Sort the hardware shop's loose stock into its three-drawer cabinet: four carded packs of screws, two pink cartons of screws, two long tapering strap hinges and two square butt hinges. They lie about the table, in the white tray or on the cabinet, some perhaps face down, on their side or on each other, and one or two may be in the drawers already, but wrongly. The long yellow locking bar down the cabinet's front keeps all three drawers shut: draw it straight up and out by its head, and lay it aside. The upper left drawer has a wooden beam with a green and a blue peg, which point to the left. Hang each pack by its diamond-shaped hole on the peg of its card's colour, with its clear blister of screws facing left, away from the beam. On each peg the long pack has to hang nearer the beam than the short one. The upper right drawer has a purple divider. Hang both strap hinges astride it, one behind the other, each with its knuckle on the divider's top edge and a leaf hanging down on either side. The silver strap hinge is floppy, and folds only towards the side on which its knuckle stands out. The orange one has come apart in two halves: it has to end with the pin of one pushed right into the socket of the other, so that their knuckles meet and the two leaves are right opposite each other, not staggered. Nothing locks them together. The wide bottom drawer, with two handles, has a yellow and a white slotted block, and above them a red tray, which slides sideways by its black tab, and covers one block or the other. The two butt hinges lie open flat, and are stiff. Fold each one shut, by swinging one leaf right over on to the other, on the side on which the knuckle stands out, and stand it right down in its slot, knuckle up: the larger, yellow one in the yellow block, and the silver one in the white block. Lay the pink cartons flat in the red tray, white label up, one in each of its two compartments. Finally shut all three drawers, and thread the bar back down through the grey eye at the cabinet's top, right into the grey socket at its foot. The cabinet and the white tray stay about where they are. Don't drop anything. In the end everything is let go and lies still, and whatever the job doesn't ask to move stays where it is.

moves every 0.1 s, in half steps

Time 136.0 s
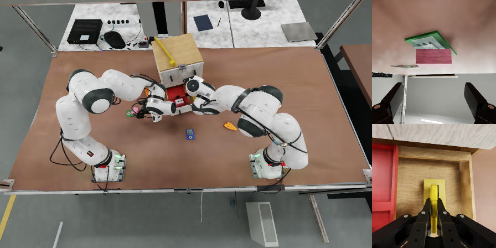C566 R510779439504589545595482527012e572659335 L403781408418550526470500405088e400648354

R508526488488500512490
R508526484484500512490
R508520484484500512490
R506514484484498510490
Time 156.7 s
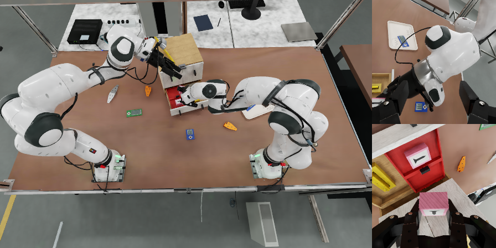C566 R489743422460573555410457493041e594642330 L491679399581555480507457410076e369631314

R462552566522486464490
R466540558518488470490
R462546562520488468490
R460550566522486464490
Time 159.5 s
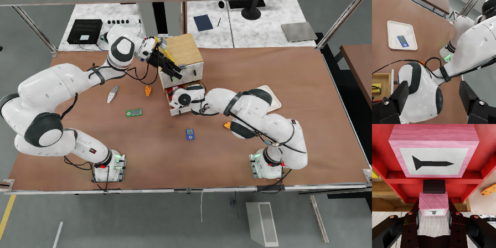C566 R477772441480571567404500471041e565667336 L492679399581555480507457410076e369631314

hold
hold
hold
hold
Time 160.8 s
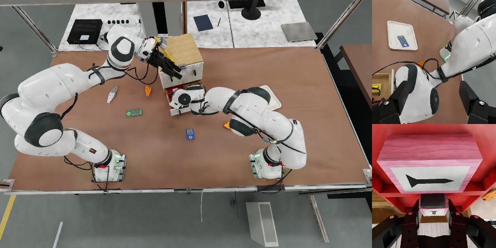C566 R477777441480574565404498472041e565668340 L492679399581555480507457410076e369631314

R502502498498500494513
R502504498498500496513
R504504498498500498511
R504504500
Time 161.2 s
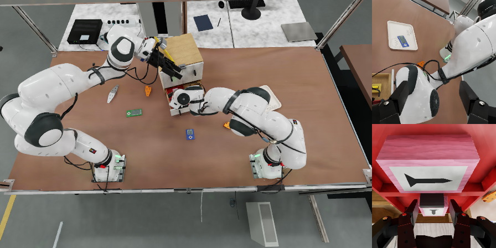C566 R477777441481574564404500472054e565668340 L492679399581555480507457410076e369631314

R504502500
R504502500
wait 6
R506460486
R510420474
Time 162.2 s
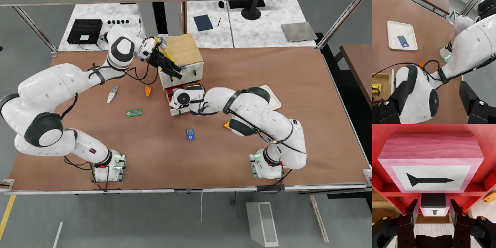C566 R477776441481574564404500472054e566667339 L492679399581555480507457410076e369631314

R526402448498500500460
R544398422496500498460
R564426402494500496460
R580454394494498496462
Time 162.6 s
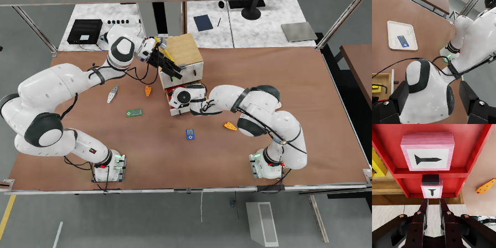C566 R478765433481575563404499472017e572659335 L492679399581555480507457410076e369631314

R584478398494498496479
R586488402494502498486
R584492404494502498500
R580488408494502500500
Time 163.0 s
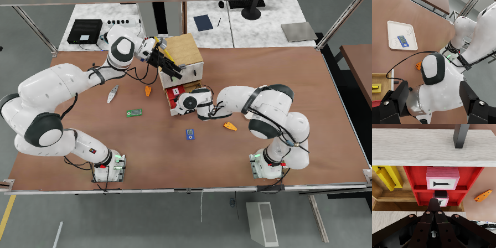C566 R488764420482577561404501470000e580651330 L492679399581555480507457410076e369631314

R578490408494502500500
R578494408494502502500
R574496414494504502500
R572510416494504502500
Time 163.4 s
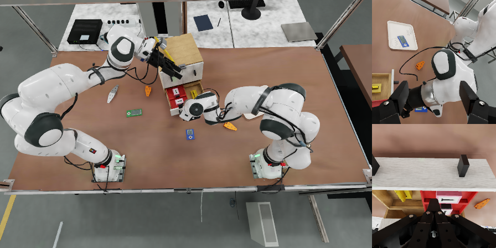C566 R496766409483579558404501471000e587645327 L492679399581555480507457410076e369631314

R568522420494502502500
R562526428
R556540438496502502500
R548546448
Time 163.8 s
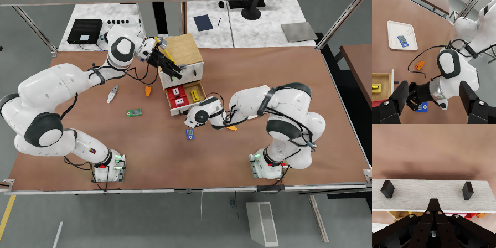C566 R504772399485581557404502471000e591643326 L492679399581555480507457410076e369631314

R540548458496502502500
R526532472
R512526496
R500520514
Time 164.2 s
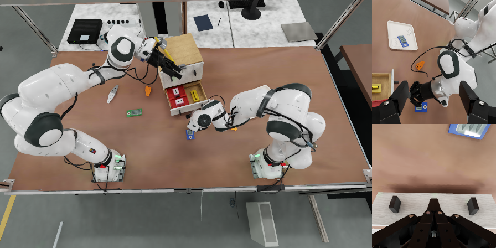C566 R508777395486582555404502472000e590643326 L492679399581555480507457410076e369631314

R494522524
R492522528
R488520530e472518512
R486516528e474518512
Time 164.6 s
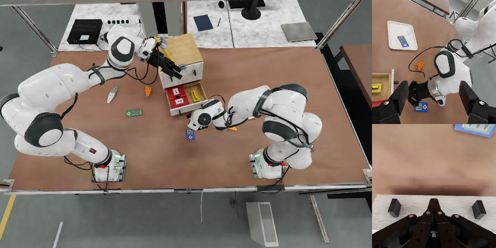C566 R508780398486583555404503472000e588645326 L492679399581555480507457410076e369631314

R484514526502500506500
R482512522502500506500
R482514520502500506500
R484510514
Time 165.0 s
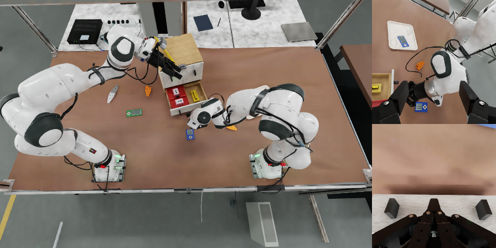C566 R508781401486583555404502472000e586646327 L492679399581555480507457410076e369631314

R486508510
R486506506
R488502504
R488502504
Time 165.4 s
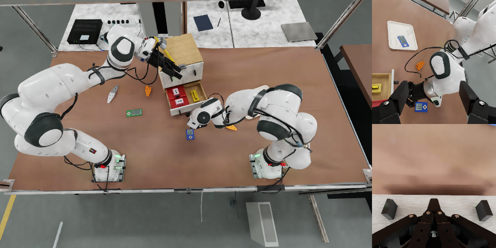C566 R507782401485582555404502472000e584647327 L492679399581555480507457410076e369631314

R490502504
R494502502
R496502502
hold
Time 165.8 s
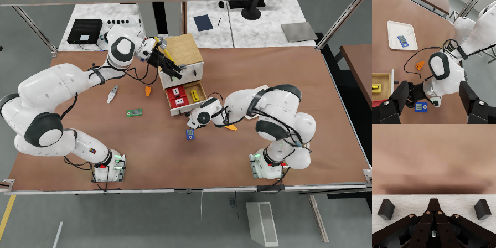C566 R506782402484582555404500472000e584648328 L492679399581555480507457410076e369631314

hold
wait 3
R498498516
R492498532
R488498548
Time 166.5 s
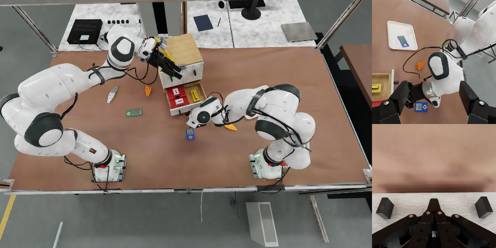C566 R505782404484582556404499473000e583648329 L492679399581555480507457410076e369631314

R484502558
R478504574
R472506584
R472506584
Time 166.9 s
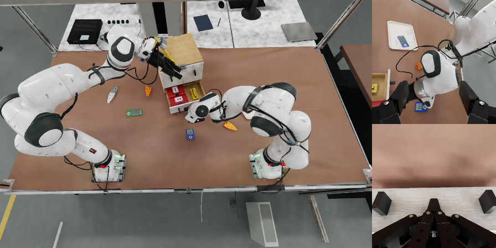C566 R503782413483582555404499473000e581651333 L492679399581555480507457410076e369631314

R470506590
R470506594
R472504586
R470504590
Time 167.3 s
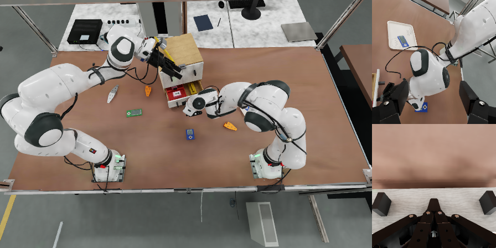C566 R500782425484582555404499473000e578655339 L492679399581555480507457410076e369631314

R470504594
R472502586
R470502590
R470502594
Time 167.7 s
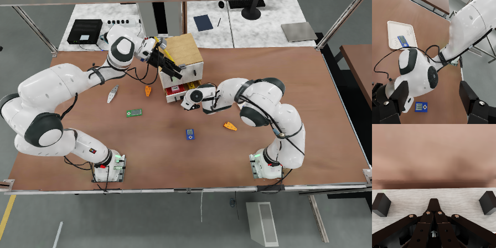C566 R496782437483582555404498472000e576659346 L492679399581555480507457410076e369631314

R474502578
R476502574e494534548
R478502568e496532544
R478502564
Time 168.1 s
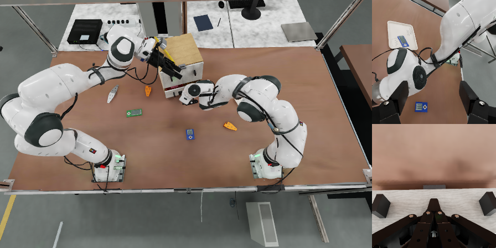C566 R493782447482582555404498472000e575663353 L492679399581555480507457410076e369631314

R480500564
R484500548
R486500542
R488500536
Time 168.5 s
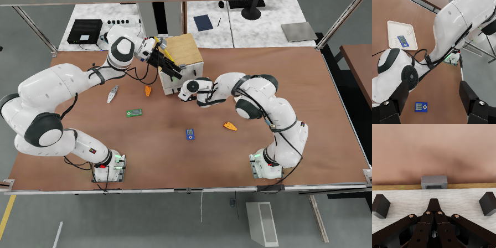C566 R491783454482581555404498472000e575667358 L492679399581555480507457410076e369631314

R492500524498498494500
R492498528
R490496534
R490496538
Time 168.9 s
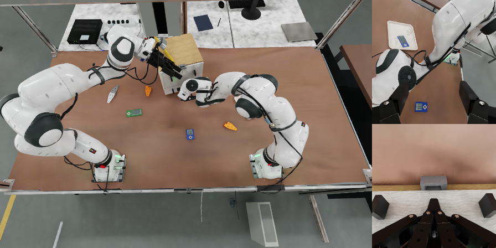C566 R491783454483582554404499472000e576667359 L492679399581555480507457410076e369631314

R488496544
R488494550
R486494556
R486494558
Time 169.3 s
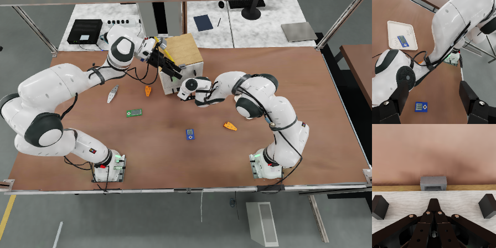C566 R490783454484583553404499472000e576667359 L492679399581555480507457410076e369631314

R486494558
R486494558
R486494558
R486494558
R486494558
R486494558
R486494558
R486494558
R494484530
R500476502504500500500
R508468474502500500500
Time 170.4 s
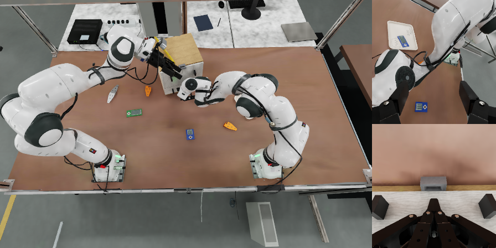C566 R490783454484583553404499472000e576667359 L492679399581555480507457410076e369631314

R510466472
R522450452498500498540 L496510510498490506480
R540436434494500496540 L492522520496480510480
R550430426492500496540 L488530524494472514482
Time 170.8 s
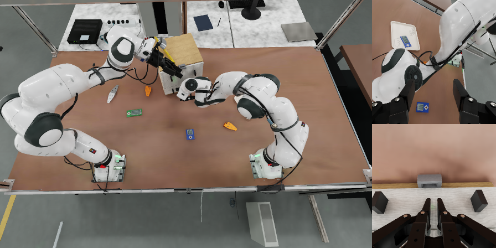C566 R490779451482583553404498471020e578664357 L491680402582555483511456411058e369631314

R562416432488502494540 L486534522492470518500
R570406440484500490529 L484536520492468522500
R572400450480500490516 L478536520494466524500
R562424458482498490500 L478526514496474520500
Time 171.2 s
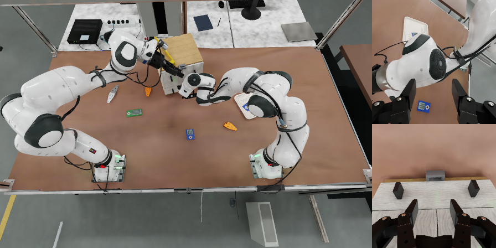C566 R495766447484585550404498473055e585655353 L492685406580560492526453415056e369631314

R560426466482496490500 L474526514496474520500
R560428466482496490500 L470526518496472522500
R558420468478496490500 L466530522496468524500
R548434470482496492500 L470522516498474520500
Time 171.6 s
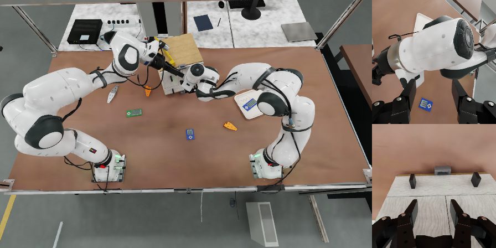C566 R501756447487589544404499474056e593649351 L490689409576564499539453421056e370631313

R548428474482496492500 L470524516498474520500
R546426478480496492500 L468526518496472522500
R548418480478494492500 L466528522496468524500
R536432482482494494500 L470522516498474520500
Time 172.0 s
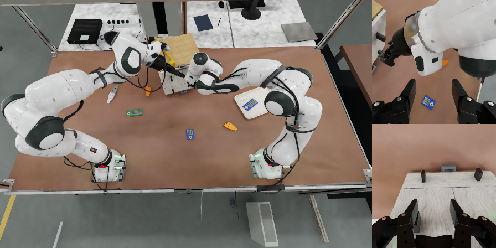C566 R507745448489592539403500474056e598646349 L489693412572570506551454427056e371631313

R532426488482494494500 L472522518498472520500
R530426490480494494500 L470526522498470522500
R530418496478494494500 L470530526496466524500
R520434492482494496500 L474522520498474518500
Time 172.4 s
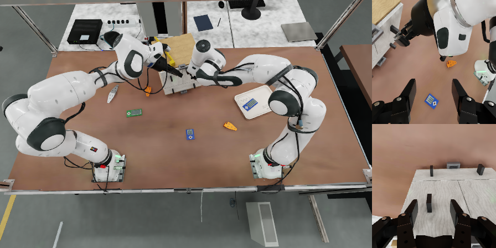C566 R512735451492594534403501475056e601644348 L486696414565575512563456436056e372631312

R514450496482492498500 L474528528496468520500
R510468498482492498500 L472536538496462524500
R504502500482492498500 L470544546494454528500
R496528506484492498500 L472548550494450530500
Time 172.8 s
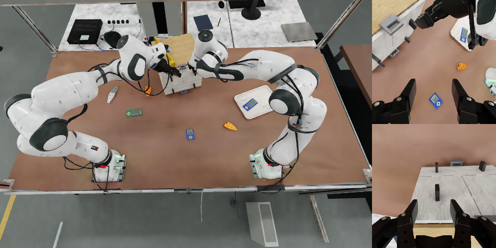C566 R515730454493595530403501475056e601644350 L483702418554582520577461449056e374631313

R486558510486492500500 L476548554492450528500
R478578510488492500500e480530546 L478546558492450528500
R474576510490492502500e482530544 L482542560492450526500
R476564508492492502500 L484540562492450526500
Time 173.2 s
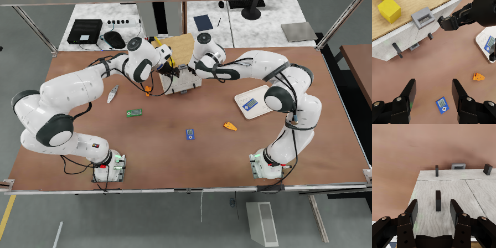C566 R514740456494596526403500474056e599647354 L479710424537589527591471472056e378632317

R482548508496492502500 L484538560492450526500
R486538506498492500500 L482538560490450526500
R486522498498492500485 L482536560490450526500
R488510494498492498485 L482536562490450526500
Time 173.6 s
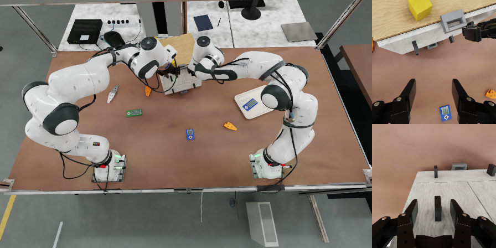C566 R513746458493596526403499474049e598650358 L475718429518594528598483496056e380633328

R490502492498492498469 L484536562492450524500
R492498492498494498482 L486536564494452524500
R492498492498494498460 L490540560496458520500
R492500490498494498474 L494544556496462518500
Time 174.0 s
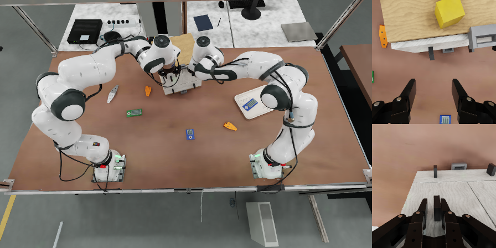C566 R512746458492596526404499474019e598650358 L472726435501597525598495517056e382636342

R494500492498494498476 L496550552500472514500
R500500494496496498486 L494554550502478510500
R502500496496496498488e508500508 L492558548504486508500
R502500496498496498488 L490560544506490506500
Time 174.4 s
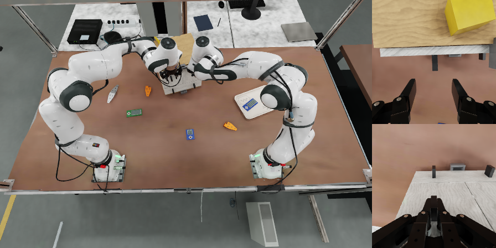C566 R512746458492596525404500472012e598650358 L471737439495598521597500525056e385641352

R512500466498498498488 L494546540508492504500
R520500438 L498534536510494502500
R524502420 L500520532510494502500
R532502394 L498512530512494502500
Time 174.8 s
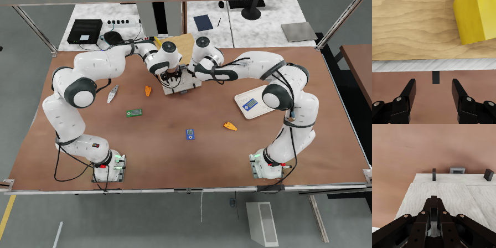C566 R513746455493597524404500470012e599649357 L471745442494598520597500526056e385643357

R539500376 L498510528512494502500
R539500376 L498508528512494502500
R539500372 L498502524510496502484
R539500372502504504490 L498496522510496502484
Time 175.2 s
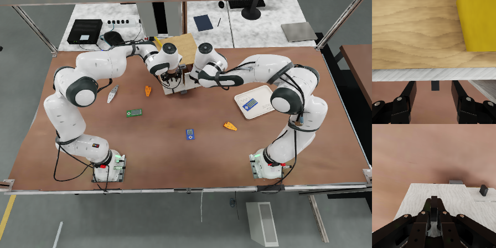C566 R517746442494597523405501469012e604643350 L471747443494598520596500527048e386644358

R537500380502506504490 L498492522512496502485
R537500378502506504490 L498488522512496502483
R539500376502506504490 L496488520512496502484
R537500382504506506490 L496488520510496502485
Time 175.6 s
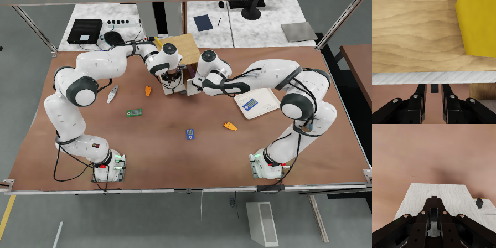C566 R520746429494597523405502469012e609639341 L471747444494597522596500527024e386644358

R537500378504506506490 L496488516508496502476
R537500376502506506490 L498490510506498502476
R535498382502506506490 L500492506504498502478
R535498388502508508490 L498492504502498502489
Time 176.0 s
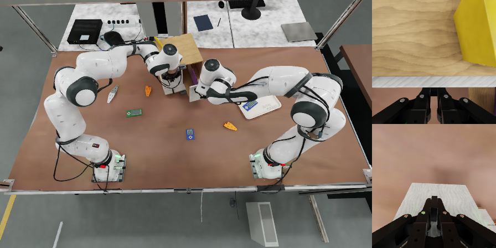C566 R524746416495597524405503468012e614636332 L471747445493597524596500528012e386644358

R532498394502508508490 L498492504502500502489
R530498398502508508490 L498492504502500500489
R528498402502508508490 L498492504
R524498414500508508490 L506494474
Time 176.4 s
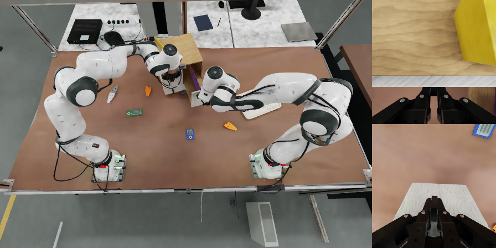C566 R527746405496597524405504468012e618634325 L471747445493597524596500528012e386644358

R522498428500508510490 L516494446
R518498440500506510490 L520494428
R516498446500506510490 L528494402
R514498448500508508490 L533494386
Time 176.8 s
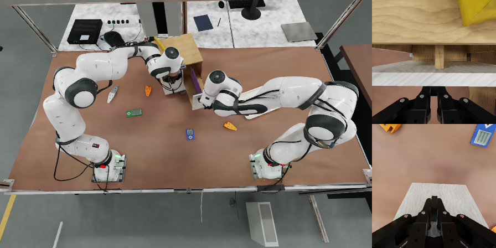C566 R529746400495597524405503468012e621634321 L472747439492597525596501529012e386643356

R514498450500508508490 L533494386
R514498450500508508490 L535494382
R516498448500508508490 L535494382
R516498448500508508490 L533494388
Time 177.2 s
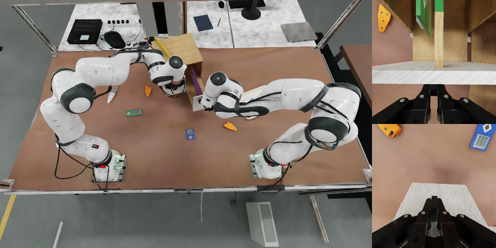C566 R530746398495597524405503468012e622634320 L476747426490596527596502529012e387640350

R514498454500508508490 L535494384496500494490
R512498460500508508490 L535494380494500494490
R510498464500508508490 L535494386494500494490
R510498464500508508490 L535494382494500494490
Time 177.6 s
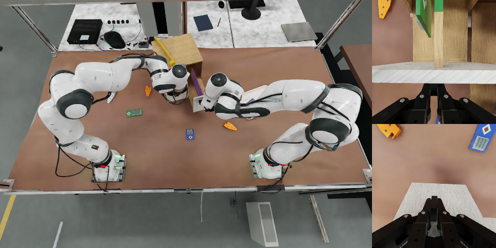C566 R530746397495597524405503468012e623633319 L480747413490596527596502528012e388638344

R510498464500508508490 L537494380494500494490
R510498464500508508490 L535494388494500492490
R510498464500508508490 L532494392494500492490
R510498464500508508490 L530494398494500492490
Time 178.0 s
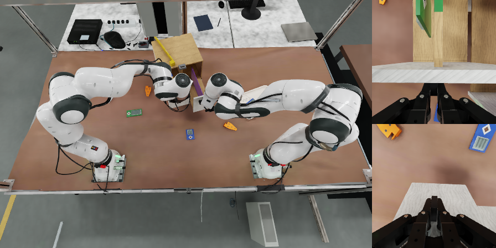C566 R530746397495597524405503468012e623633319 L484747400490596528596502528012e389637340

R510498464500508508490 L528494404494500492490
R510498464500508508490 L526494410492500492490
R510498464500508508490 L522494428492500492490
R510498464500508508490 L518494436492500492490
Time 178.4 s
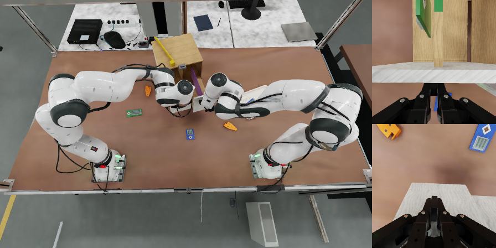C566 R530746397495597524405503468012e623633319 L486747392490596528596502528012e389636337

R510498464500508508490 L518492442492500492490
R510498464500508508490 L514492450492500494490
R510498464500508508490 L516492450494500494490
R510498464500508508490 L516492450494500494490
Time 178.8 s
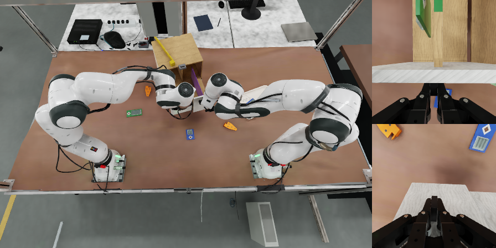C566 R530746397495597524405503468012e623633319 L487747388490596528596502528012e389636336

R510498464500508508490 L516492450494500494490
R510498464500508508490 L514492450492500492490
R510498464500508508490 L514492452492500492490
R510498464500508508490 L514492452492500492490
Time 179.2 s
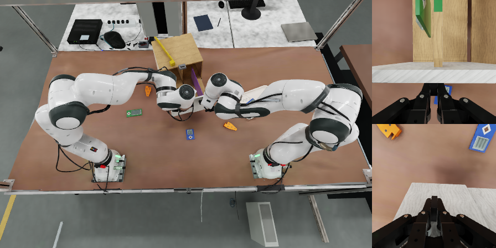C566 R530746397495597524405503468012e623633319 L488747386490596527596502528012e389636335

R510498464500508508490 L514492454494500492490
R510498464500508508490 L512492458494500492490
R510498464500508508490 L512492464494500492490
R510498464500508508490 L510492468494498494490
